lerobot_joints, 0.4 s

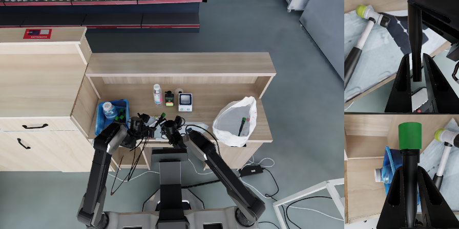R joints 40 158 -96 -51 -15 78, 525 55 128, 86 41 -32, -19 -31 -93, 14. L joints -22 136 -61 -43 -17 -4, 469 94 126, 58 -57 -59, -51 -81 28, 14. Camera -114 -12 1153, 55 0 -83, -3 -100 -2
{"right_j1.pos": 39.8, "right_j2.pos": 158.3, "right_j3.pos": -95.9, "right_j4.pos": -50.7, "right_j5.pos": -14.9, "right_j6.pos": 77.8, "right_grip.pos": 13, "left_j1.pos": -22.1, "left_j2.pos": 136.1, "left_j3.pos": -61.2, "left_j4.pos": -43.1, "left_j5.pos": -16.6, "left_j6.pos": -4.4, "left_grip.pos": 14}

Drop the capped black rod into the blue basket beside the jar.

{"right_j1.pos": 39.8, "right_j2.pos": 158.3, "right_j3.pos": -95.9, "right_j4.pos": -50.7, "right_j5.pos": -14.9, "right_j6.pos": 77.8, "right_grip.pos": 32, "left_j1.pos": -22.1, "left_j2.pos": 136.1, "left_j3.pos": -61.4, "left_j4.pos": -43.0, "left_j5.pos": -16.6, "left_j6.pos": -4.4, "left_grip.pos": 0}
